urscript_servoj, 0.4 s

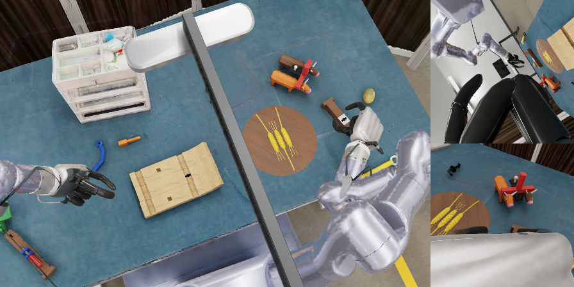R joints 22 -86 9 -107 -18 106 6, 338 -440 114, 81 30 -51, 42 -89 14, 42, tips -15 94 119, -32 124 143, -31 74 86, -43 74 67, -58 71 57. L joints -35 -69 -81 -85 -101 82 125, 307 188 247, -35 -92 -19, 54 -3 -84, 53, tips 24 89 126, 45 129 145, 34 77 77, 47 83 63, 62 81 51. Camera -24 59 1262, 33 -12 -94, -35 -94 0
servoj([0.3919, -1.4964, 0.1648, -1.8757, -0.3181, 1.8463, 0.1013]) # right
rq_move(143) # right
set_thumb([-0.015, 0.094, 0.119]) # right
set_index([-0.032, 0.124, 0.143]) # right
set_middle([-0.031, 0.074, 0.086]) # right
set_ring([-0.043, 0.074, 0.067]) # right
set_little([-0.058, 0.071, 0.057]) # right
servoj([-0.6114, -1.1956, -1.4072, -1.4765, -1.7704, 1.4328, 2.1827]) # left
rq_move(111) # left
set_thumb([0.024, 0.089, 0.126]) # left
set_index([0.045, 0.129, 0.145]) # left
set_middle([0.034, 0.077, 0.077]) # left
set_ring([0.047, 0.083, 0.063]) # left
set_little([0.062, 0.081, 0.051]) # left

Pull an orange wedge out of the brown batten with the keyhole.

servoj([0.2846, -1.4657, 0.1573, -1.8490, -0.3187, 1.7723, 0.2000]) # right
rq_move(147) # right
rq_move(99) # left
set_thumb([0.023, 0.090, 0.125]) # left
